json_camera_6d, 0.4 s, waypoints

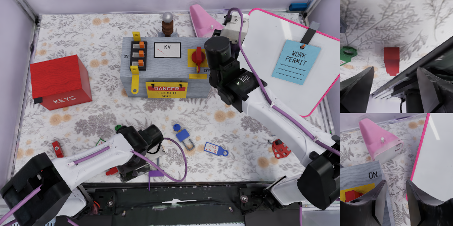R 162 -206 757, 21 -77 60, 98 21 -7, 29. L -166 185 843, -17 40 90, 44 85 -29, 58. Camera 893, 0 -31 -95
{"right": {"position": [0.162, -0.206, 0.757], "rotation": [0.070, -0.604, -0.794, 0.975, 0.209, -0.073], "gripper": 0.029}, "left": {"position": [-0.166, 0.185, 0.843], "rotation": [0.881, -0.351, 0.317, 0.443, 0.849, -0.289], "gripper": 0.058}}

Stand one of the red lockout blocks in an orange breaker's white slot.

{"right": {"position": [0.162, -0.205, 0.758], "rotation": [0.070, -0.605, -0.793, 0.975, 0.209, -0.074], "gripper": 0.030}, "left": {"position": [-0.164, 0.187, 0.863], "rotation": [0.880, -0.356, 0.315, 0.444, 0.852, -0.278], "gripper": 0.058}}
